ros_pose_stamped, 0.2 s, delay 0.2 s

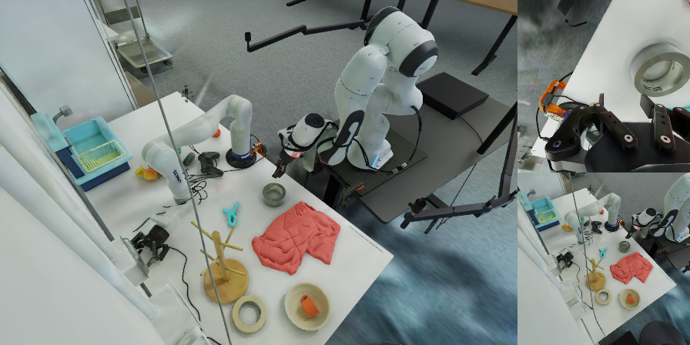R 405 -134 101, 23 -29 -93, 72 70 -4, 63. Camera 912 525 1049, -35 -55 -76, -85 53 0
pose: {position: {x: 0.4055, y: -0.1344, z: 0.1011}, orientation: {x: 0.379, y: 0.907, z: -0.091, w: 0.162}}
gripper: {position: 0.0628}

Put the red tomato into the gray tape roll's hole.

pose: {position: {x: 0.3784, y: -0.1907, z: 0.1110}, orientation: {x: 0.382, y: 0.908, z: -0.084, w: 0.153}}
gripper: {position: 0.0685}
